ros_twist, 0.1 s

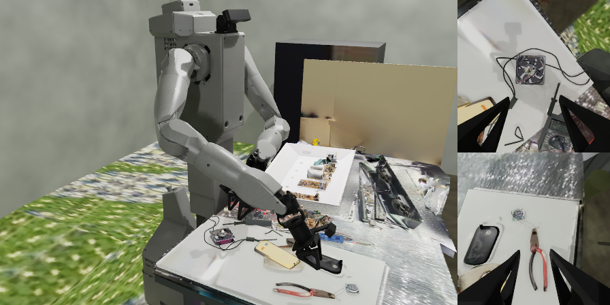R 748 -445 130, 52 14 -85, 25 -97 0, 51. L 336 -290 109, -23 -36 -91, -84 54 0, 85. Base. Head 0 68. Camera 1116 -1491 888, -53 78 -34, 83 56 0

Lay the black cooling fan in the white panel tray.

right_twist: {linear: {x: 0.000, y: 0.000, z: 0.000}, angular: {x: 0.00, y: 0.00, z: 0.00}}
right_gripper: {position: 0.052}
left_twist: {linear: {x: -0.031, y: -0.038, z: -0.006}, angular: {x: -0.05, y: 0.04, z: -0.08}}
left_gripper: {position: 0.087}
cmd_vel: {linear: {x: 0.000, y: 0.000}, angular: {z: 0.00}}
head: {pan: 0.00, tilt: 0.00}
